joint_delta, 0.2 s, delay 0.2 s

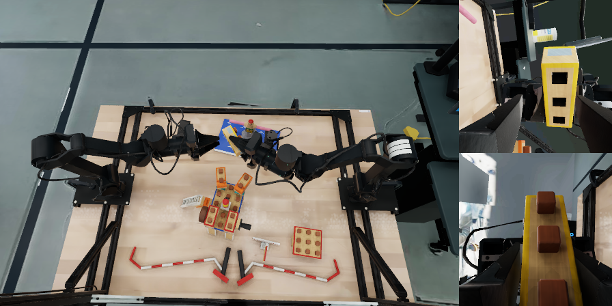R joints -1 94 47 45 29 84, 96 11 252, 51 86 -3, 9 -9 -99, 31. L joints 20 75 26 48 8 -83, 102 71 241, 19 -98 -2, -11 -4 99, 42. Camera -307 13 1034, 42 1 -91, 2 -100 0

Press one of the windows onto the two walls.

R512496565411498440469 L472463500445494564501
